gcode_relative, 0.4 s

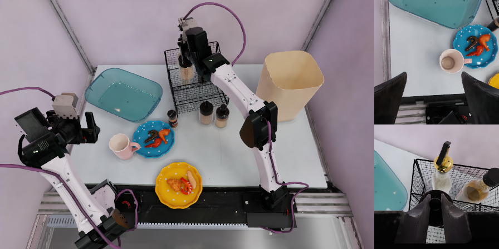R 531 20 302, 87 37 -34, 39 -92 -1, 15. L 186 354 290, 81 -7 -58, -8 -100 1, 86. Camera -198 -23 943, 52 4 -86, 1 -100 -4

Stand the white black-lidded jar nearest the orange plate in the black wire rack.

T1 G91 G1 X-1.8 Y-0.9 Z-54.1 A-0.3 B0.5 C-0.1 S0.2
